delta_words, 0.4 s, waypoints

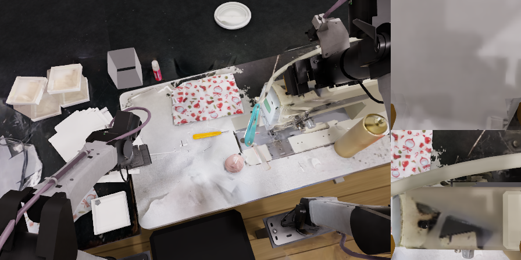R 234 479 342, -12 88 46, 97 0 26, 94. L -259 757 241, -25 96 16, 93 19 31, 93. Camera 780, -5 91 41, 100 5 0

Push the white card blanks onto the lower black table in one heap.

R right 0 tipaway 0 L left 47 down 5 away 15 cw 2 tipright 1 open 1
